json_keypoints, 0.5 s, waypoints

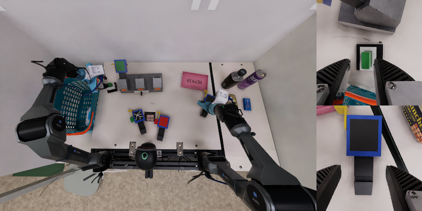R 284 -320 60, 32 -14 -93, -42 -91 -1, 69. L 435 305 89, 23 -30 -93, -95 -27 -15, 34. Camera 111 -27 698, 28 1 -96, 1 -100 -1
{"right": {"points": [244.7, -302.4, 171.9, 302.4, -279.5, 60.1, 264.9, -360.0, 59.5]}, "left": {"points": [407.4, 340.6, 200.1, 409.3, 297.3, 85.0, 461.1, 311.8, 93.2]}}

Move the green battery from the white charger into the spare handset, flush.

{"right": {"points": [267.3, -311.3, 136.5, 312.1, -283.8, 20.1, 274.7, -363.1, 20.0]}, "left": {"points": [422.2, 322.7, 169.4, 409.5, 291.3, 51.1, 461.4, 305.4, 54.1]}}
